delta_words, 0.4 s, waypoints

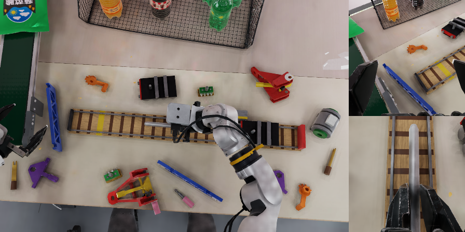R 1 810 193, -61 79 5, 9 1 100, 11. L -324 658 172, 45 39 80, 83 14 -54, 82. Camera 850, 0 97 26, 100 0 0

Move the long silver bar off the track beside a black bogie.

R right 110 down 7 near 64 cw 3 close 11 L right 0
